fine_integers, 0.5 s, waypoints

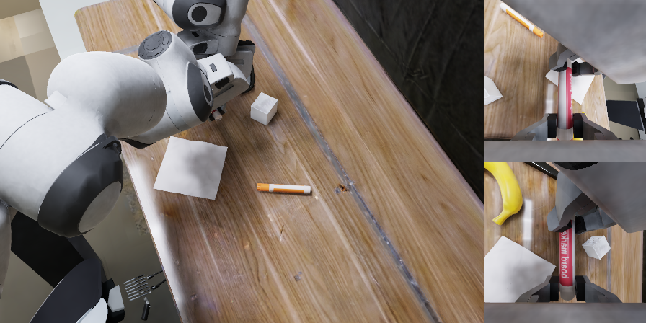R 532 121 127, 37 -1 -93, 93 0 37, 18. L 537 190 126, -37 -26 -89, -92 0 38, 18. Camera 318 -509 1042, 21 46 -86, 92 -40 0
53194,12083,12653,20110,20131,3777,1778,53683,18958,12615,19428,-18458,-1301,1751

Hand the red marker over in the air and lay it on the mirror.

53196,12055,12612,20113,20129,3767,4556,53693,18957,12671,19476,-18521,-1188,0
